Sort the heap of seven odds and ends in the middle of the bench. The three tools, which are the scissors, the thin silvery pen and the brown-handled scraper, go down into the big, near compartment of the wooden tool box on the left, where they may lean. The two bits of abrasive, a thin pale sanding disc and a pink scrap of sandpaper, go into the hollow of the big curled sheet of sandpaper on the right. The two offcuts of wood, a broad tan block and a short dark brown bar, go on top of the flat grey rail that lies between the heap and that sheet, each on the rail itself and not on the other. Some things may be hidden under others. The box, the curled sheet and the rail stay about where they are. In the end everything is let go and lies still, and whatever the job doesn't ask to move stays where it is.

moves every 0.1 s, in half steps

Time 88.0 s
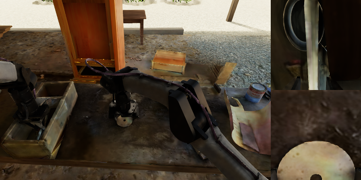C538 R490640370500599517600499504069 L408630351500600499600500501022

R502504497
R501504498
R501504498
R501504498
R501504498
R501504498
R501504498
R501504498
R501504498
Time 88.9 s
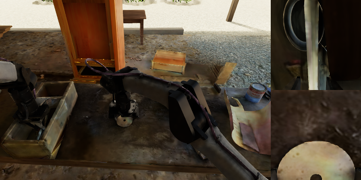C538 R490640370500599517600499504069 L408630351500600499600500501022

R501504498
R501504498
R501504498
R501504498
R501448498504500505490 L500456500508500503500
R499392497509500508490 L499412502518500505500
R499348497515500514490 L498364503534500510500
R496304502522500521490 L497328508549500512500
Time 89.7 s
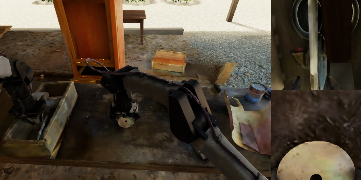C538 R492637367503599514600497504069 L408620351498600507600502501022

R524278515527502524490 L502322494557500510500
R556276519528506523490 L505336477557500508500
R604310519523510517490 L513384456549502498500
R639346524521512511490 L514428440540502492500
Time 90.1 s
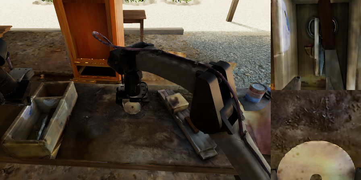C538 R499616367499598519600501502069 L409595349495594535600505502022

R654376527521514508490 L513468446530504490500
R650386529525512509490 L512482467527506491500
R644394530529510511490 L507486493522506495500
R647400530531508510490 L504490505517504499500
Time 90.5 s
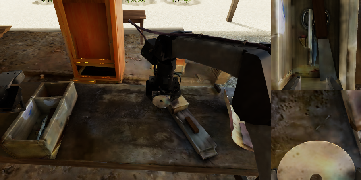C538 R531608367504599517600497491069 L410592339500590544600499502022

R652412530532508509490 L501490513513504501500
R653424531533506507490 L500490512512504503500
R652436530532506506490 L498490511512502503500
R652442530533504504490 L499490509510502504500
